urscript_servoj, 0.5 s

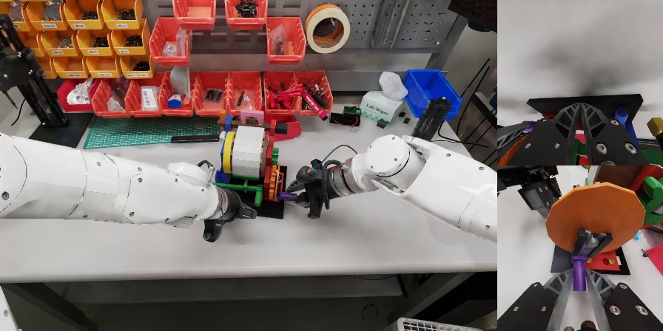R joints 13 -52 -28 -78 58 8 41, 552 -24 45, 22 63 -74, 97 -4 25, 19. L joints -46 -64 70 -109 30 -6 -10, 516 106 23, 49 -26 -83, 31 95 -11, 0. Camera 85 38 672, 67 7 -74, 10 -99 0
servoj([0.2263, -0.9015, -0.4800, -1.3679, 1.0065, 0.1484, 0.7153]) # right
rq_move(196) # right
servoj([-0.7986, -1.1179, 1.2186, -1.9058, 0.5266, -0.0994, -0.1665]) # left
rq_move(255) # left

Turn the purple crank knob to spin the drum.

servoj([0.2575, -0.8424, -0.4843, -1.4836, 1.0050, 0.1872, 0.6842]) # right
rq_move(255) # right
servoj([-0.7848, -1.1220, 1.2304, -1.9145, 0.5254, -0.1192, -0.1658]) # left
